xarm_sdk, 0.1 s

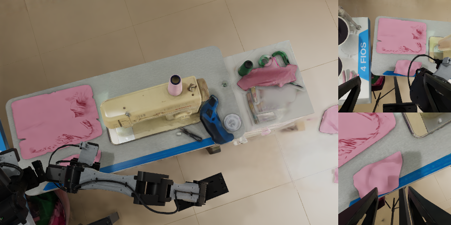R 240 123 96, 24 -5 -97, -53 -84 -8, 49. L 276 271 317, 49 -1 -87, 1 -100 2, 98. Camera 95 -140 1487, 16 -6 -99, -36 -93 0
right.set_servo_cartesian([239.6, 123.0, 96.2, -175.1, -13.3, -33.4])
right.set_gripper_position(426)
left.set_servo_cartesian([276.1, 270.9, 317.2, 179.0, -29.2, 0.9])
left.set_gripper_position(850)

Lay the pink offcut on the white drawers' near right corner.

right.set_servo_cartesian([240.6, 119.5, 86.9, -179.2, -16.5, -34.0])
right.set_gripper_position(382)
